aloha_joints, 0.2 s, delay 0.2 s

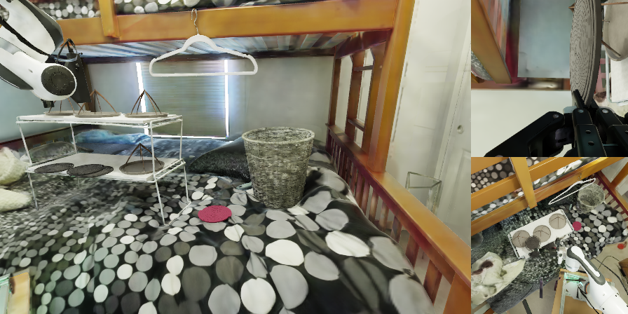R joints 31 -16 25 -140 123 126 135, 576 -230 569, 99 11 -5, -5 -3 -100, 5. Camera -498 -238 587, 77 -56 -31, -60 -80 -2
[0.533, -0.287, 0.431, -2.442, 2.140, 2.203, 2.364, 0.06]

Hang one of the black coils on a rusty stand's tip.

[0.532, -0.199, 0.434, -2.325, 2.163, 2.265, 2.417, 0.00]
